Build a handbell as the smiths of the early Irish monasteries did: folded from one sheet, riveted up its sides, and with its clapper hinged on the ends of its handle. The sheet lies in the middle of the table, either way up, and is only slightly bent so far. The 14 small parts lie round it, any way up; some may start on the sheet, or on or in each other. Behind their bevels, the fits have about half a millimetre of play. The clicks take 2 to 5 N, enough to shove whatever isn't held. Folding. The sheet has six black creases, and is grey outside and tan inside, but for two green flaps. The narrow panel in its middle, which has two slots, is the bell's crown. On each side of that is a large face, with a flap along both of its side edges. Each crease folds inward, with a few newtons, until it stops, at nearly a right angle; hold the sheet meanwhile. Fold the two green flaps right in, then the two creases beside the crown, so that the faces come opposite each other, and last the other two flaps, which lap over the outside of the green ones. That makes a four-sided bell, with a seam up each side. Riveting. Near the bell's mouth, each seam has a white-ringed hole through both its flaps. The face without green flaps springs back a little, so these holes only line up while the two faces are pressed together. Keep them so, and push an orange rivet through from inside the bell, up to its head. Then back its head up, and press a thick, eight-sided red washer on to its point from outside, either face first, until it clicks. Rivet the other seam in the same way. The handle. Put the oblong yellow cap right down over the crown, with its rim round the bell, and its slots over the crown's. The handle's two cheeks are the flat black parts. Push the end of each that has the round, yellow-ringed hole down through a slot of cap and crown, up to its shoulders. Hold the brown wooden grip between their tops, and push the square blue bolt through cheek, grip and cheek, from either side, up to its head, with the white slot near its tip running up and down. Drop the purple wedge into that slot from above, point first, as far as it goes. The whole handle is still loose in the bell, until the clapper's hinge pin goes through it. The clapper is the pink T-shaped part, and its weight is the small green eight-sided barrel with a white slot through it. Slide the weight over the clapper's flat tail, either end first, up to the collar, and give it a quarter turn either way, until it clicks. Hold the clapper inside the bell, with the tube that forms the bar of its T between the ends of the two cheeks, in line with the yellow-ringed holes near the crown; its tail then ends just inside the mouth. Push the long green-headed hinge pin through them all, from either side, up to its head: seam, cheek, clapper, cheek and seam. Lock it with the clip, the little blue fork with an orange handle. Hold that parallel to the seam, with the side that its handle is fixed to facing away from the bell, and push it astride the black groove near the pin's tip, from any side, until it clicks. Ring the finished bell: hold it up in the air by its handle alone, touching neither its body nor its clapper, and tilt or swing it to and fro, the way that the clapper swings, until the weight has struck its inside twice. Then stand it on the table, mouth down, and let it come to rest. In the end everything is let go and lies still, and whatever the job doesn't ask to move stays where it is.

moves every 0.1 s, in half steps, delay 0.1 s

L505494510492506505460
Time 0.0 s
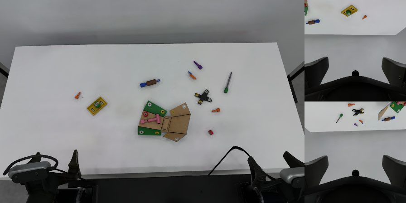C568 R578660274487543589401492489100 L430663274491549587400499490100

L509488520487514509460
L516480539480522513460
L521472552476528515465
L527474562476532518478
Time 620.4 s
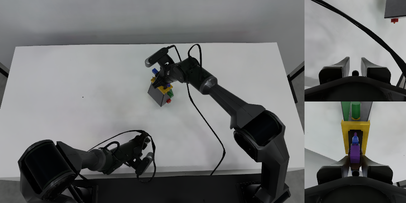C568 R503693355467584543424503436021 L490716296552575542554434552021

hold
hold
hold
hold
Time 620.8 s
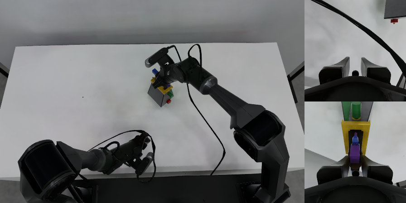C568 R503693355467584543424503435021 L490716296552575542554434552021

hold
hold
hold
hold
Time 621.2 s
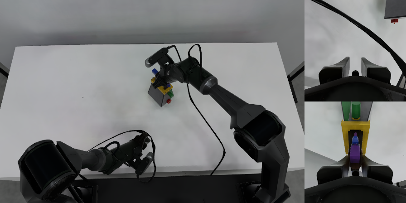C568 R503693355467584543424503435021 L490716296552575542554434552021

hold
hold
hold
hold
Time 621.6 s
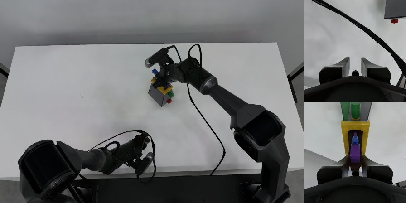C568 R503693355467584542424503435021 L490716296552575542554434552021

hold
hold
hold
hold
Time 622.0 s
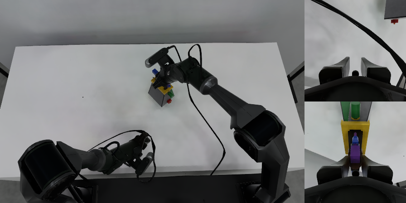C568 R504693354467584542424503436021 L490716296552575542554434552021

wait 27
R497514501
R497526501
R496552500
R494576501
R493572503
R492560502
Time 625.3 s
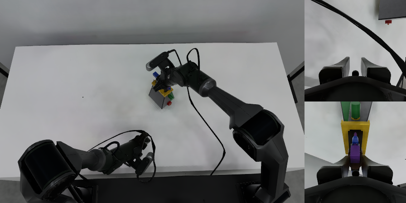C568 R504700354467585542423503436021 L490716296552575542554434552021

R492538502
R490522505
R492518502
R496518500
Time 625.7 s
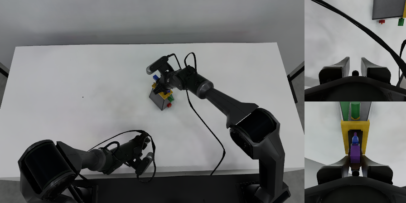C568 R504705355467584543423503436021 L490716296552575542554434552021

R495516497499498497517
R495516497499498497517
R497518498499498497513
R498520496
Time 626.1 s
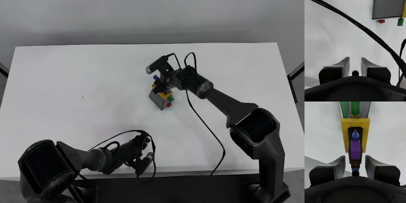C568 R503704355466583544423503436036 L490716296552575542554434552021

R499520494
R502520494
R502518494
R500512496
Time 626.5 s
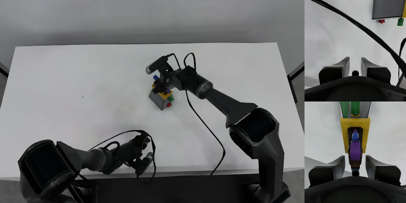C568 R503705355467584544423503436037 L490716296552575542554434552021

R500508496
R506482494
R510458492
R515436488
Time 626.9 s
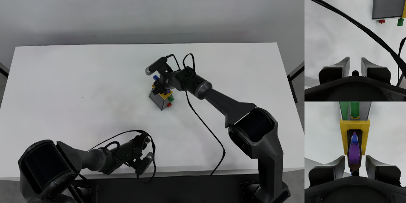C568 R503706355467584543424503435037 L490716296552575542554434552021

R515420488
R515414488
R516416486
R516422486
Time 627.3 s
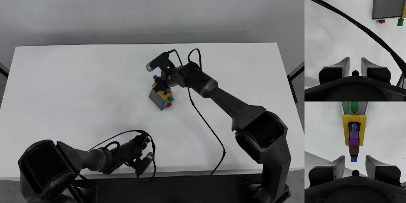C568 R504694353467584543424503435037 L490716296552575542554434552021

R516426486
R513448491
R510470495
R508486498
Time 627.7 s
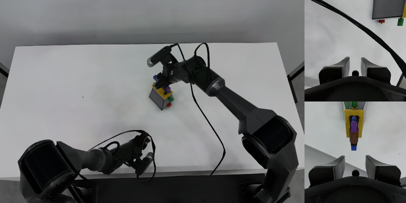C568 R506685351467584543424503435037 L490716296552575542554434552021

R508490498
R507490500
R507490500
R507490500
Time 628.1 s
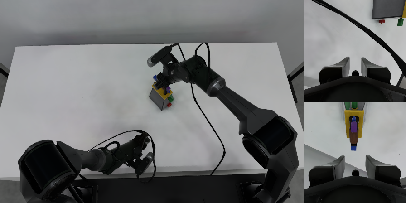C568 R506685351467584542425503435037 L490716296552575542554434552021

R506492502
R503496502
hold
hold
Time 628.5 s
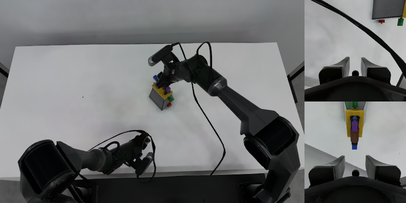C568 R506683351467584543424503435037 L490716296552575542554434552021

hold
R506506494492504502463
R513512487484508506463
R521518475472512510478
R524524466461512516500
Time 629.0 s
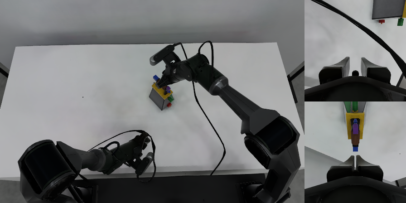C568 R508684350467585540422500437001 L490716296552575542554434552021

R524526456456512517500
R520528451455510519500
R514532449455508521500
R509536449456506524500
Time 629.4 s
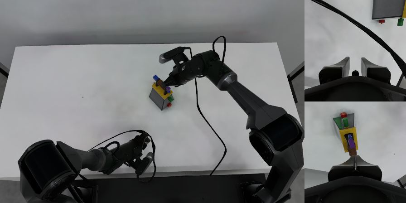C568 R513687345462589524418479447000 L490716296552575542554434552021

R507546452458506528500
R505556456459506531500
R508572458461510532500
R509584460463512531500
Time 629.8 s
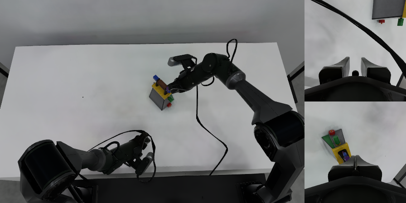C568 R515693338449586507420456459000 L490716296552575542554434552021

R514590466468518527500
R518590476475522524500
R515572484481520519500
R520572487483524515500
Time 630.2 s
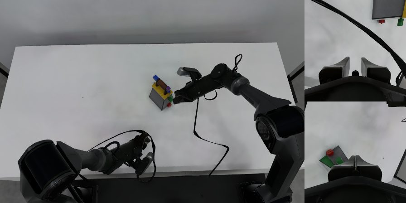C568 R519707333436577499425437478000 L490716296552575542554434552021

R525576487484528514500
R522566488486524510500
R503556507488520507500
R484544525491516503500
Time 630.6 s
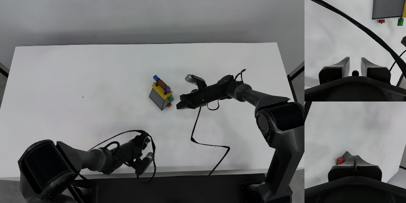C568 R522716332432573501427432492000 L490716296552575542554434552021

R473528530494510501500
R472516529
R473508520
R475508513
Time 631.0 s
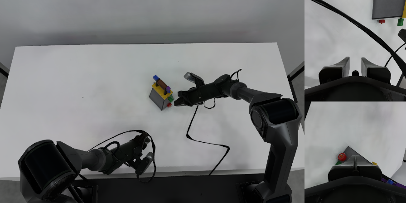C568 R519719338431572504428431498000 L490716296552575542554434552021

R481512507
R483512504
R488512497
R490512494
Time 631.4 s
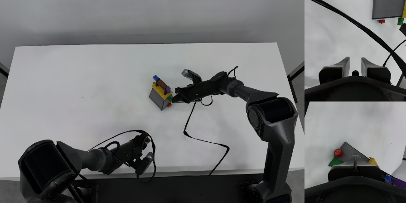C568 R517719340431572505428431499000 L490716296552575542554434552021

R504506479
R513500468
R515498465
R518478464
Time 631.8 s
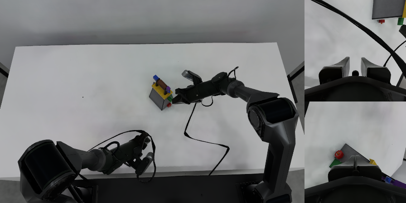C568 R518719338431573504427431499000 L490716296552575542554434552021

R522458466
R516466475
R507484481
R502502482
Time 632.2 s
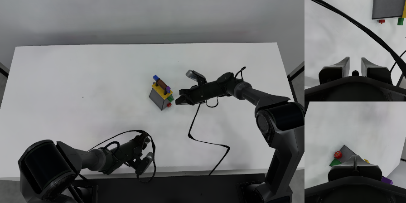C568 R521712336431573505427431498000 L490716296552575542554434552021

R501506484
R500506486
R499504490
R500502493
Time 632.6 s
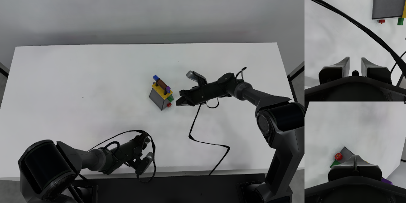C568 R521713334431573504427431498000 L490716296552575542554434552021

R500502496
hold
hold
hold
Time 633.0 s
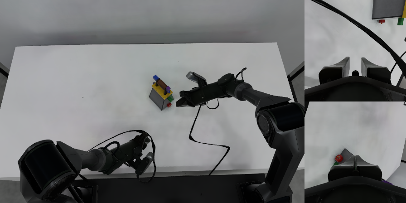C568 R521713334431573503427431499000 L490716296552575542554434552021

hold
R508478491500500500540
R516456482500500500540
R522440474500500500533
R526434471500502500514
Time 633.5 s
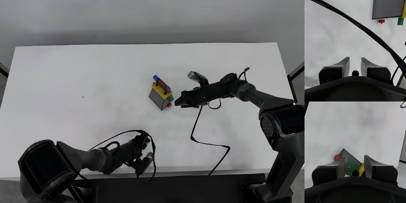C568 R523709332431572503428431498036 L490716296552575542554434552021

R517458480
R509482489
R502498497
hold
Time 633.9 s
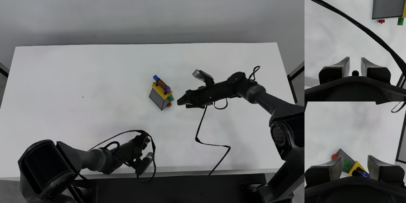C568 R525701329431572504428431498044 L490716296552575542554434552021

hold
hold
hold
hold
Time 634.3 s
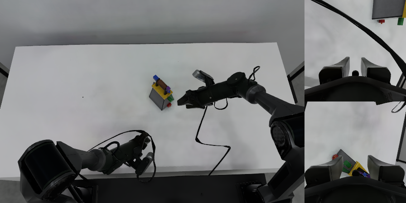C568 R525702329431572504428431498044 L490716296552575542554434552021

hold
hold
hold
hold
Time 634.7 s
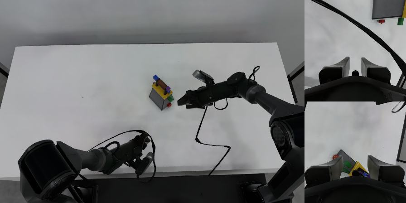C568 R525702329431572504428431499044 L490716296552575542554434552021

hold
hold
hold
hold
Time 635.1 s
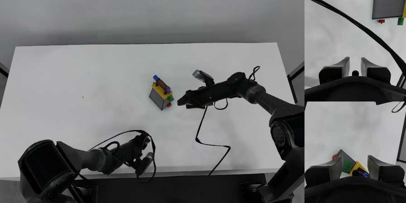C568 R525702329431572504428431499044 L490716296552575542554434552021

done
